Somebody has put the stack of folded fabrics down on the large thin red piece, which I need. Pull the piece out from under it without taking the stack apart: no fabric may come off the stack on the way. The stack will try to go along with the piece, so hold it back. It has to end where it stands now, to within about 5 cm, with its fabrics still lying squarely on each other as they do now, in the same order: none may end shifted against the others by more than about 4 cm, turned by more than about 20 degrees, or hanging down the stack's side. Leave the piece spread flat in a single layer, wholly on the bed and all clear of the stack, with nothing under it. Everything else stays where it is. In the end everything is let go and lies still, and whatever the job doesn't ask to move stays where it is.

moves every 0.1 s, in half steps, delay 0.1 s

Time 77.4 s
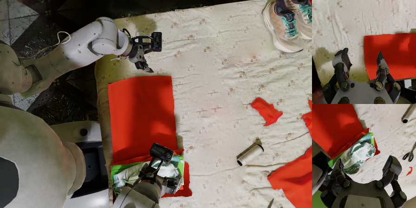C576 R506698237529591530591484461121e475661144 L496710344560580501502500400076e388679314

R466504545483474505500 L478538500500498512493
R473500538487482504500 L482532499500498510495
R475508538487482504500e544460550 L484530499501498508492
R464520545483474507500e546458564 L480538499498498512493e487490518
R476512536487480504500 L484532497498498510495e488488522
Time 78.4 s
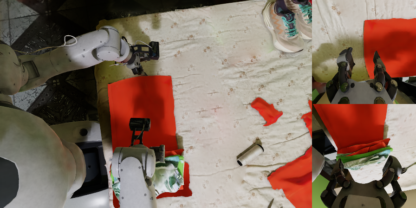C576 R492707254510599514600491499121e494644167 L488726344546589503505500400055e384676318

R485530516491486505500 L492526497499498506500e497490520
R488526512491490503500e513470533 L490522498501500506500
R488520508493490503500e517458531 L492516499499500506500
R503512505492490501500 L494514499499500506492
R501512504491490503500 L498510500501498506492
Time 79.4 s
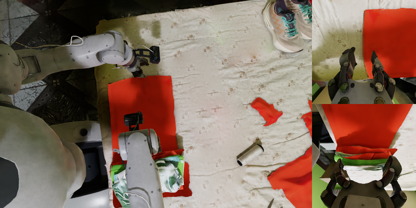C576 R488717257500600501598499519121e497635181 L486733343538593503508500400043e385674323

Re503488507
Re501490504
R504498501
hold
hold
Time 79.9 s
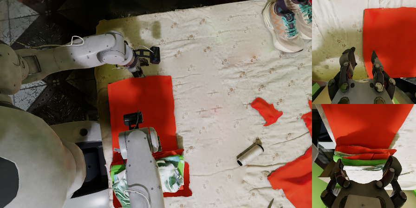C576 R488717258501600500598499521121e497633183 L486733343537593503507500400043e385674323

R502518500 L500508500
R500538498 L500518500
R497560495 L498528500
R495572495e493518517 L498534498
R495562495e493512517 L498530498
R497562493 L498530498e501498504
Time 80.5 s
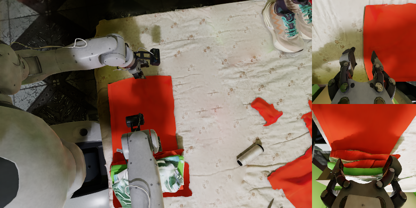C576 R489729258501600501598499521121e496637185 L486739343537593503508500400043e386675323

R496564497 L500530498e503498505
R493562495 L498528500
R494536497 L498516500
R497528495 L498512498
R499530496 L500512498
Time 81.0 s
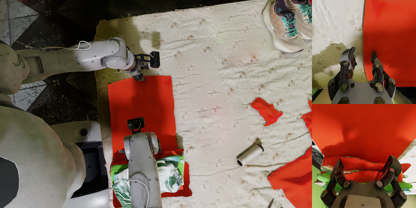C576 R489741257501600500598499521121e494642187 L486744343537593503508500400043e386675323

R495532491 L498514498
R495526491 L500510498
R496524489 L501508496
R498520488 L501506496
R498516486 L500506498
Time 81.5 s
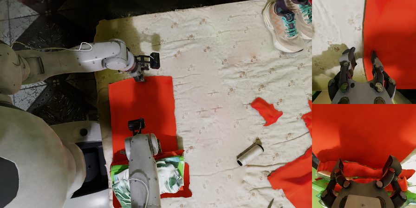C576 R489746257501600501598498521121e493645188 L486747343537593503508500400043e386675323

R501516484 L500506498
R501518482 L500506498
R501516482 L500504498
R500510488 L498502498500502500460
R500506490 L498502498500502500460
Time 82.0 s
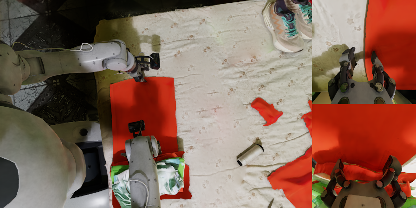C576 R489749255501600501598499521121e493645187 L486748343537593503507500400037e387675323

R500506490 L498502500500500502471
R500506490 L496500513502498502489
R500506490 L495500515504498501492
R500504490 L495500515504498501492
R499504492 L495500515504498501492
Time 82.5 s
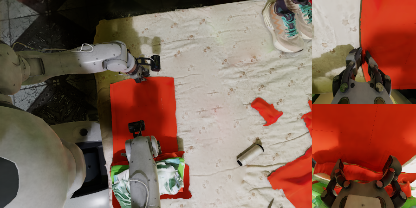C576 R489749255501600501598499521121e493646187 L487748341538593501506498400009e387675323

R499504492 L495500515
R499504492 L495498515
R501504492 L495498515
R501504492 L495500515
R499504492 L495500515
R499504492 L495500515
R501504492 L495500515
R501504492 L495500515
R501504494 L495500515
R499504494 L495500515
R499504494 L495500515
R499504494 L495500515
R501504494 L495500515
R499504494 L497492530
R499502494 L497486544
R499502494 L496482572
R501502494 L496482595504496501492
R501502496 L498488599504496501492
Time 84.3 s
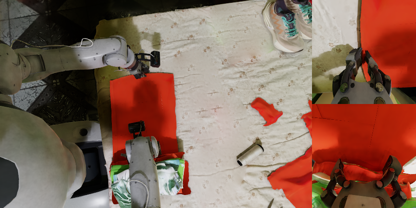C576 R489749255501600501598499521121e493646187 L486746347537593500505498400009e388674326

L498492599504496501492
L499494593504496501492
L501492593504496499492
L501492593504496499492
L499492593504496501492
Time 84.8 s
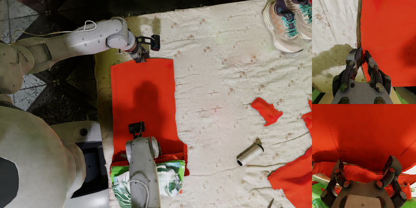C576 R489749254501600500598499521121e493646187 L486746367537593501505499400009e393671333

L502494584
L502494585
L500494585
L500496583
L500502575
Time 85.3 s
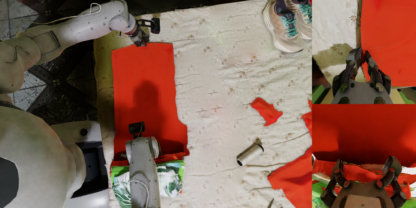C576 R489749254501600500598499521121e493646187 L486745387537593502506500400009e401666340

L500502571
R499502496 L497492564504496499492
R500506490 L498490559504496499492
R498502498 L502504535
R498502498 L501504533
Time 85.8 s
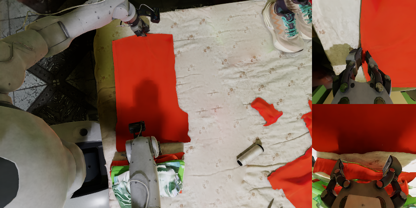C576 R489749254501600501598499521122e493646187 L486746400537593502506500400009e410662345

L501500529
L500502522
L501502518
L500502514
L500500514
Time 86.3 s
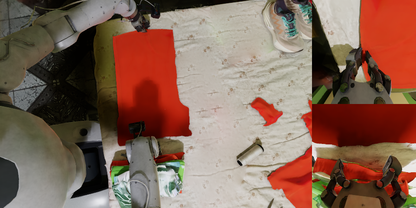C576 R489749254501600501598499521122e493646187 L486747406537593502507500400009e417658348

L498502514
L500502514
L498500510
L499500504
hold
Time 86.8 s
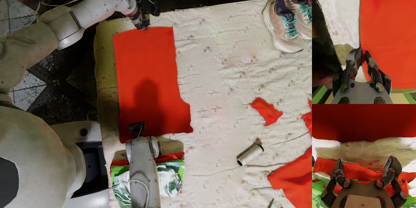C576 R489749254501600500598499521122e493646187 L486747409537593503507500400009e422655349

hold
hold
hold
R496494510 L498500498500500500523
R494484521 L498498498500500500523
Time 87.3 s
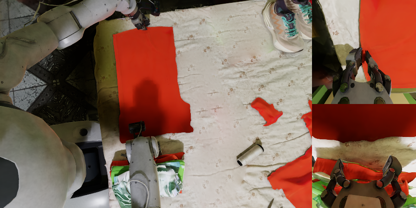C576 R489749254501600500598499521122e493645187 L486748409537593503507500400010e422655349

R493458529 L500486500500498500539
R494434537 L502474502500498500526
R500404535 L495440503500500498538
R502386527 L486410502502500498526
R506378523 L481394503502500498538
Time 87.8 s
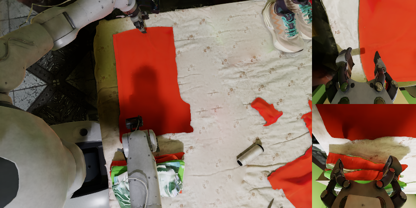C576 R487736257500600498598501521122e494640188 L485740408537593502507499400066e415656349

R507380521 L480396499502502498526e428478520
R507402519 L486418502502500498538e446474519
R505424517 L484440501504502503526
R504458513 L492470497500502500515
R504480511e503474505 L500488500
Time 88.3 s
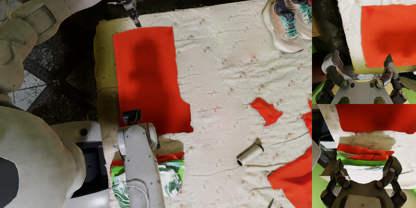C576 R487714259500600499598500521122e498630186 L481720408537593503507500400119e401653352

R503490509e503480507
R503490509
R498492510
R498494510
R501494508
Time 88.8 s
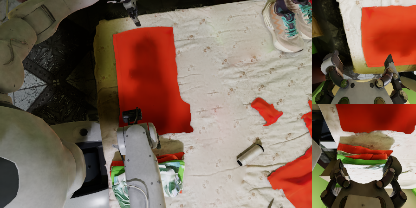C576 R487713260501600499598500521122e498627186 L481719408537593502507500400120e401653353

R501496506
R501498504
hold
hold
hold
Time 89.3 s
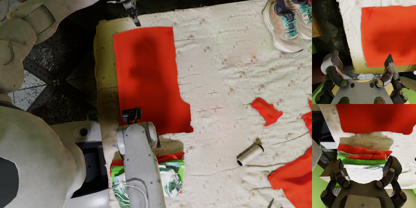C576 R487713261501600500598499521122e498627187 L481719408537593502507500400120e401653353

hold
hold
hold
hold
hold
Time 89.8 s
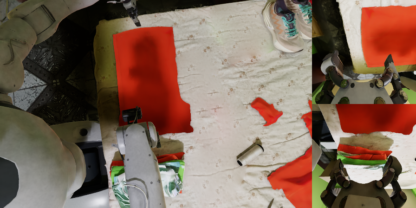C576 R487713261501600500598499521122e498627187 L481719408538593502507500400120e401653353

hold
hold
hold
hold
hold
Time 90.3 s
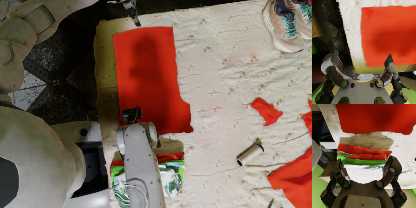C576 R487713261501600500598499521122e498627187 L481719408538593502507500400120e401653353

done
